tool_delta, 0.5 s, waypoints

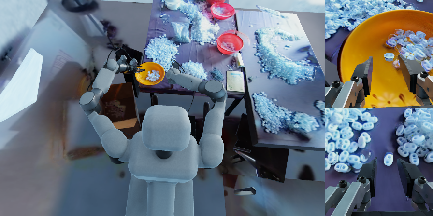R 127 1133 952, 15 71 69, 97 0 -22, 30. L -150 1099 943, 66 62 43, 54 1 -84, 35. Camera 1174, 1 89 46, 100 -1 0

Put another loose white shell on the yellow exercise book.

R487506536500500500501 L500500500500500500501
